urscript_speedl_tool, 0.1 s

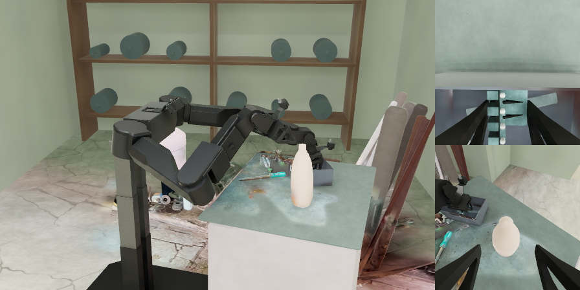R 249 510 1476, 79 55 29, 35 -1 -94, 65. L 423 757 1756, 32 95 3, 12 -1 -99, 44. Base. Camera 787, 0 34 94, 100 0 0

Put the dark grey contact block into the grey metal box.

speedl(in_tool([0.000, 0.000, 0.000, 0.00, 0.00, 0.00]), a=5) # right
rq_move(87) # right
speedl(in_tool([0.007, 0.001, 0.000, 0.01, 0.05, -0.03]), a=5) # left
rq_move(104) # left
set_base([0.000, 0.000, 0.00])
